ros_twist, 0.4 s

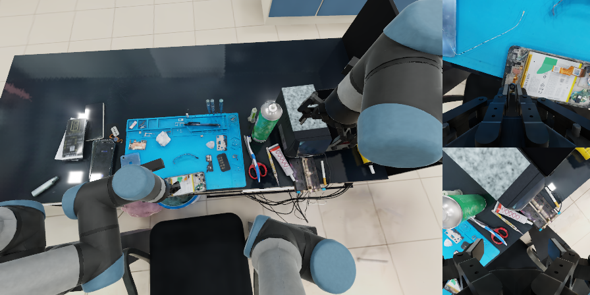R 320 -398 289, -4 0 -100, -67 -74 3, 85. L 218 50 37, 0 0 -100, 29 -96 0, 9. Camera 138 -138 755, 31 -2 -95, -7 -100 0

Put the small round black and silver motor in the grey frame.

right_twist: {linear: {x: 0.000, y: 0.000, z: 0.000}, angular: {x: 0.00, y: 0.00, z: 0.00}}
right_gripper: {position: 0.085}
left_twist: {linear: {x: 0.001, y: 0.001, z: -0.010}, angular: {x: 0.00, y: 0.00, z: 0.00}}
left_gripper: {position: 0.000}
